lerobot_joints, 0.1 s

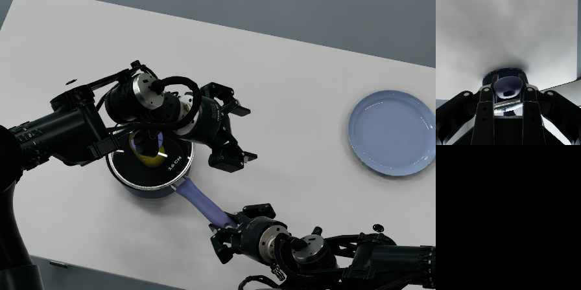R joints 74 -6 -18 92 105 -6 24, 306 78 96, 26 60 -76, -81 56 17, 31. L joints -89 28 12 -73 -81 23 29, 443 56 223, 20 -64 -74, 95 30 0, 81. Camera 78 39 1182, 33 7 -94, 20 -98 0
{"right_j1.pos": 74.2, "right_j2.pos": -5.7, "right_j3.pos": -17.6, "right_j4.pos": 92.0, "right_j5.pos": 104.8, "right_j6.pos": -6.3, "right_j7.pos": 23.8, "right_grip.pos": 36, "left_j1.pos": -88.7, "left_j2.pos": 27.8, "left_j3.pos": 11.8, "left_j4.pos": -72.9, "left_j5.pos": -81.4, "left_j6.pos": 23.0, "left_j7.pos": 28.7, "left_grip.pos": 92}

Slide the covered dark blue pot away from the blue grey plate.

{"right_j1.pos": 74.1, "right_j2.pos": -3.0, "right_j3.pos": -16.8, "right_j4.pos": 90.1, "right_j5.pos": 105.4, "right_j6.pos": -6.6, "right_j7.pos": 24.2, "right_grip.pos": 0, "left_j1.pos": -88.7, "left_j2.pos": 27.8, "left_j3.pos": 11.8, "left_j4.pos": -72.9, "left_j5.pos": -81.4, "left_j6.pos": 23.0, "left_j7.pos": 28.7, "left_grip.pos": 93}
